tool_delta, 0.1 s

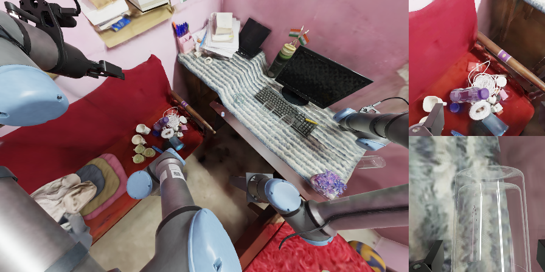R 929 714 318, 26 87 42, 76 -46 46, 88. L -335 312 322, 0 86 50, 100 3 -5, 87. Camera 754, -2 95 30, 100 2 0

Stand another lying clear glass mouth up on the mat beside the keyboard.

R498500506500500500501
